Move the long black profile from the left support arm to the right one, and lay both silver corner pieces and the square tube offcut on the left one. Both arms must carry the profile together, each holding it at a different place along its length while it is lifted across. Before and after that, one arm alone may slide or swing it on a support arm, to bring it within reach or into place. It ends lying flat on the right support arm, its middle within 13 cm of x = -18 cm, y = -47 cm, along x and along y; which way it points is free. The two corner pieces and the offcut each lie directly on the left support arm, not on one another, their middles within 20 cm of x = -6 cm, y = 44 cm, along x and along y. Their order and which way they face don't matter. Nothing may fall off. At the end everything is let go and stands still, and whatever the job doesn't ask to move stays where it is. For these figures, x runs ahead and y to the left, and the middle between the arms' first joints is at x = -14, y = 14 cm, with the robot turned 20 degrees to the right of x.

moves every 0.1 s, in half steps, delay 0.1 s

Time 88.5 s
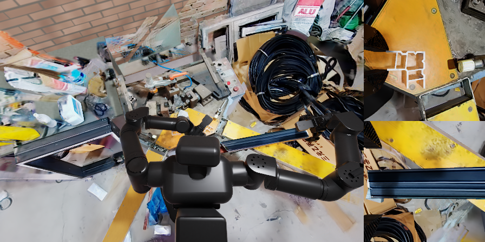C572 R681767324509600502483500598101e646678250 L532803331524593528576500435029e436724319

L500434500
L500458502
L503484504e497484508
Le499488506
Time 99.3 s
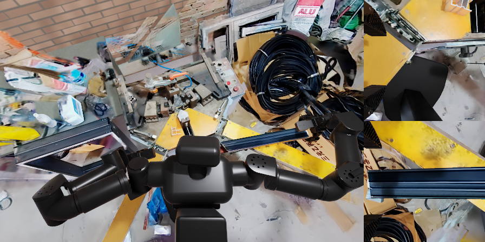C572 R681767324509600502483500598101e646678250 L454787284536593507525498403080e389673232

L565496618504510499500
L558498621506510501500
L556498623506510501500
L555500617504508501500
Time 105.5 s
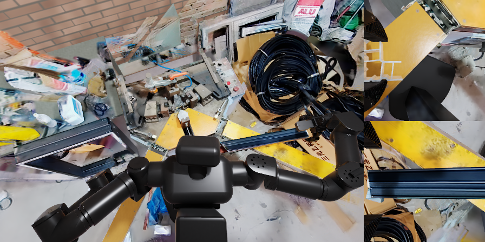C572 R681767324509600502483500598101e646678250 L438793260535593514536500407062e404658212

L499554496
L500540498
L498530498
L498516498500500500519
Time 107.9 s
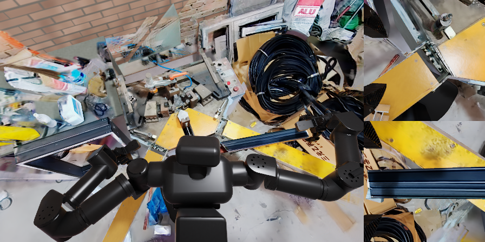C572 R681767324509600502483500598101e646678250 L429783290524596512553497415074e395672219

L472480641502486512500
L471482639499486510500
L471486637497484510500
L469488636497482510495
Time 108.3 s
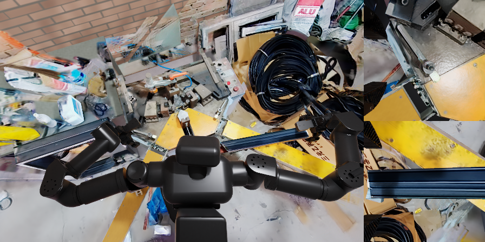C572 R681767324509600502483500598101e646678250 L424780317516598511562498422070e384686245

L472486633497484508495
L472488631495482507494
L472488631493482507500
L472490629493482509495
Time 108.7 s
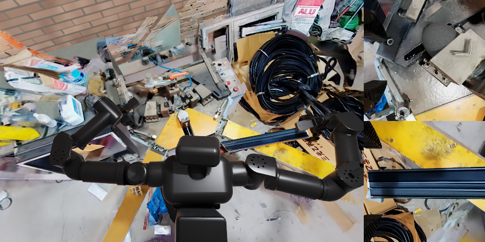C572 R681767324509600502483500598101e646678250 L419779343510599508571499430065e385689274

L474490629495482509500
L475490625493482507495e561470619
L473490623493482507500e575462617
L469488609495484509500
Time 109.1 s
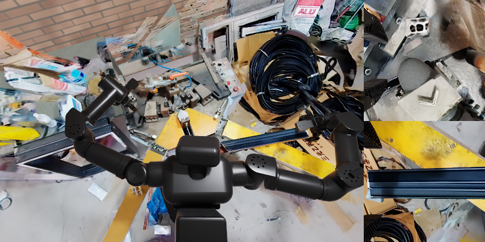C572 R681767324509600502483500598101e646678250 L415778368504600504579499439060e395687299

L473492595495484507500
L481496567494488503500
L485498551497492505500
L487500524498496502500
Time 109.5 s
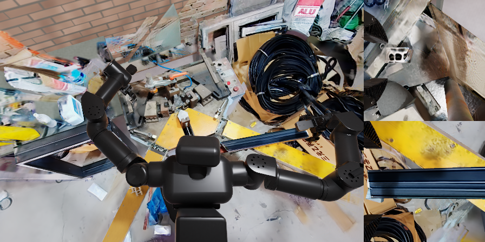C572 R681767324509600502483500598101e646678250 L411776386501600500584499446059e409684315

L497500508
L496500499
hold
hold
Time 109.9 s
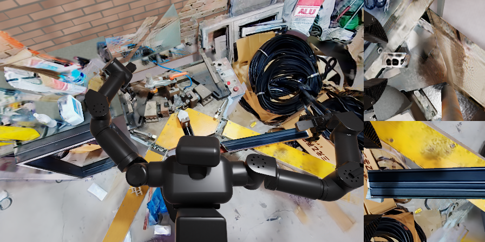C572 R681767324509600502483500598101e646678250 L410776388500600500585500447059e412684317

L498516498
L495534497
L495554495
L497562494500502500500
L499560496
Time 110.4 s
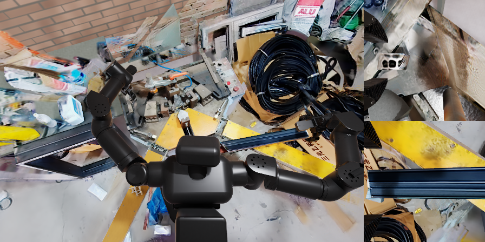C572 R681767324509600502483500598101e646678250 L409783388500600500584500446059e412688317

L502556498
L502544498
L502534498
L502516500500500500460
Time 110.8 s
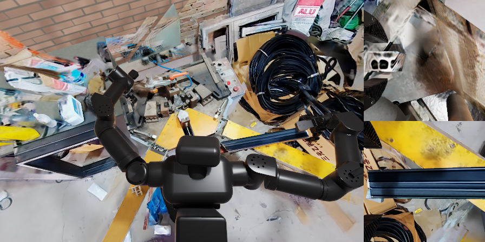C572 R681767324509600502483500598101e646678250 L409793387500600500584500446059e414693318

L502506500500500500460
L502500502500500500460
L502500500500500500467
L502500500500500500467
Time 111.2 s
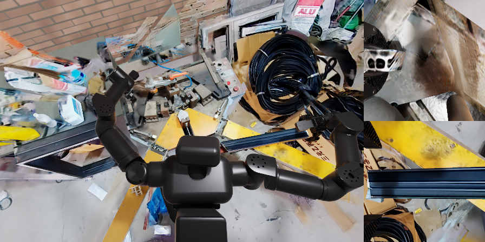C572 R681767324509600502483500598101e646678250 L409795387500600500584500446033e414694318

L502500500500500500467
L502486500
L502474500
L500458502
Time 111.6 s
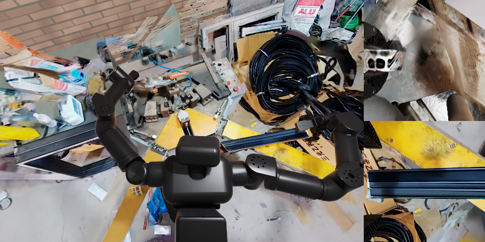C572 R681767324509600502483500598101e646678250 L409793387500600500584500446033e414693318

L498452500
L498454502
L498458502
L498476500
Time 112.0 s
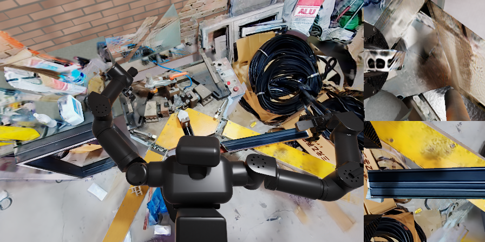C572 R681767324509600502483500598101e646678250 L410785387500600500584500446033e412689317

L498490500
hold
hold
hold
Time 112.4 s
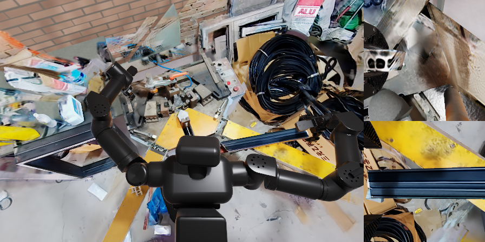C572 R681767324509600502483500598101e646678250 L410783387500600500584500446033e411688316

hold
L499498482
L499496464
L504492443
L507490432
L511490418
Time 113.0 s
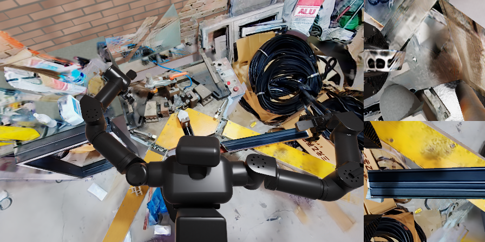C572 R681767324509600502483500598101e646678250 L409782378499600500584501446033e404687310

L513488405
L517488391e445486423
L518490382e450486416
L519490378
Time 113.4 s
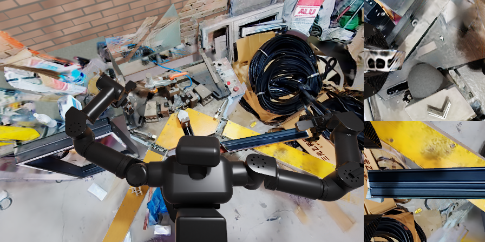C572 R681767324509600502483500598101e646678250 L411780358499600500584501446033e393686295

L525492375
L535496378
L539500379
L548506380
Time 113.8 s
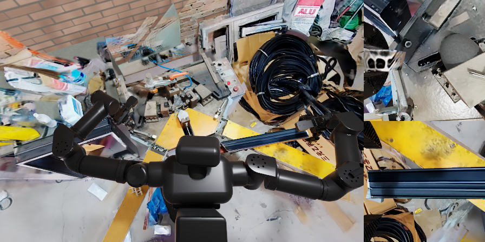C572 R681767324509600502483500598101e646678250 L416779332499600501584501446033e385687277

L554510381
L569514387
L576518394
L582522395
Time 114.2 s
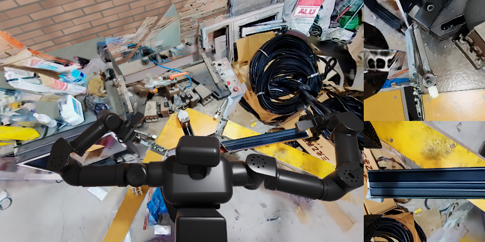C572 R681767324509600502483500598101e646678250 L428781310499600501584502446033e383690263

L586524395
L581530404
L574536409
L550552436
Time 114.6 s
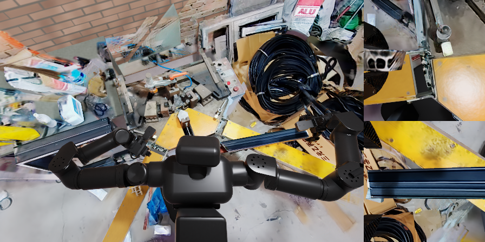C572 R681767324509600502483500598101e646678250 L444786292499600502584502446033e383692260

L532566455
L515564476
L504558483
L499542494
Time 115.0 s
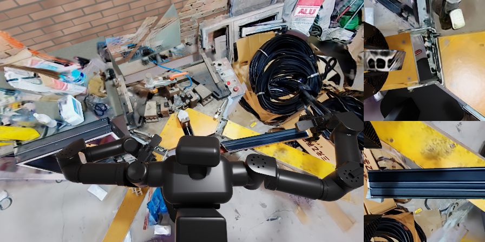C572 R681767324509600502483500598101e646678250 L450798285500600501584501445033e383695266

L497532494
L500518498498500500519
L500508498498498500519
L500502500500498498517
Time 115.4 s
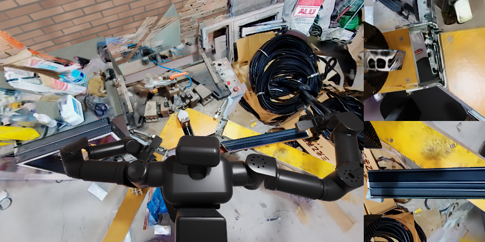C572 R681767324509600502483500598101e646678250 L450803284500600500584500445039e384696269

L498502500500500500508
Le501494508
hold
hold
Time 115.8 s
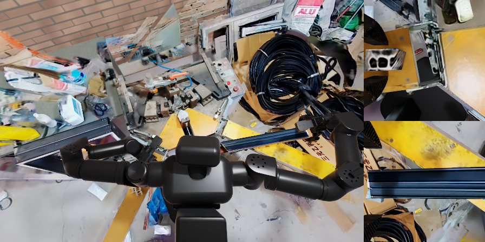C572 R681767324509600502483500598101e646678250 L449803284500600500584500445051e384696269

hold
hold
hold
hold
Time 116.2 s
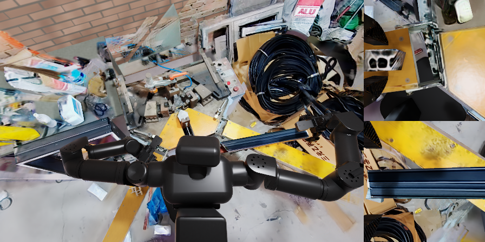C572 R681767324509600502483500598101e646678250 L449803284500600500584500445051e384696269

hold
L500478500
L500458500
L501432504
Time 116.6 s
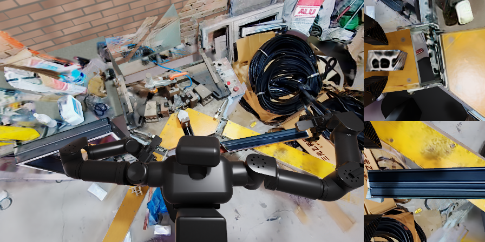C572 R681767324509600502483500598101e646678250 L449801284499600499584500446051e384695268

L499416508
L480412533502500498523
L459414554504500499523
L447432568506498501537
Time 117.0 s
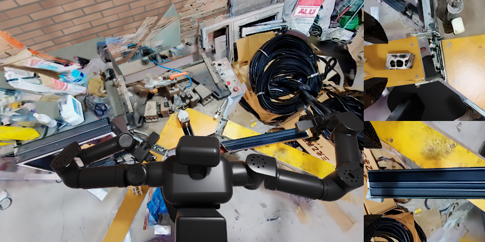C572 R681767324509600502483500598101e646678250 L447785286501600497584498445062e383693259

L448448564506500501527
L457462551504500501528
L469470539502498500517
L484484518500498500510
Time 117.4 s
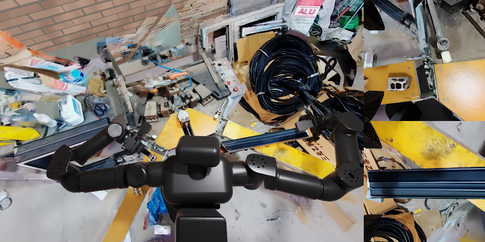C572 R681767324509600502483500598101e646678250 L438775296500600499584500445097e382692256

L493496509
hold
hold
hold
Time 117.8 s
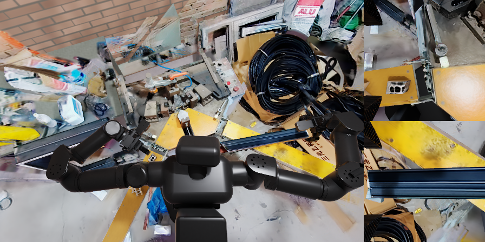C572 R681767324509600502483500598101e646678250 L436773298500600500584500446105e382691257

hold
hold
hold
hold
